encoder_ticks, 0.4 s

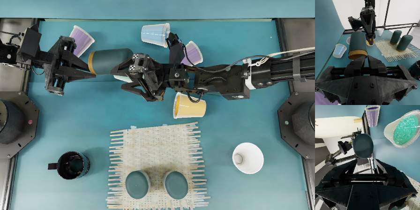R joints -9 17 23 -1 -22 98, 88 97 154, 15 94 -31, -17 -28 -94, 64. L joints 60 -1 68 75 -71 -22, 120 180 127, -14 -97 -21, -99 15 -3, 6. Camera -129 4 677, 28 0 -96, 0 -100 0
1947,2239,2312,2041,1801,3159,64,2733,2032,2819,2900,1242,1801,6

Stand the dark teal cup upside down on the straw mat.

1889,2238,2313,2045,1801,3155,64,2733,2032,2819,2900,1242,1801,3
